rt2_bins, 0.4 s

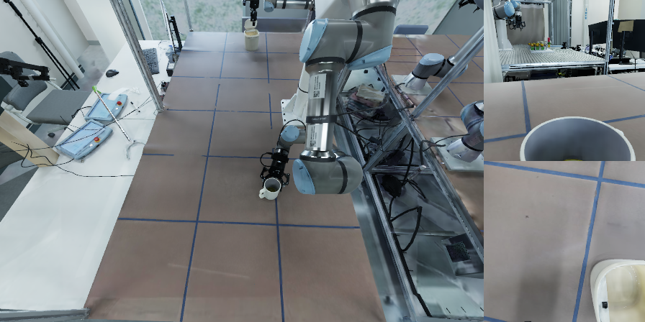R 341 -788 248, 5 5 -100, 17 -98 -4, 88. L 240 636 60, 28 92 -26, 96 -29 0, 88. Camera 378 1118 1024, 2 -56 -83, -100 -3 0

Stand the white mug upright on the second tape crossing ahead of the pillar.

0 128 128 128 128 128 128 0 128 128 128 128 128 128 0
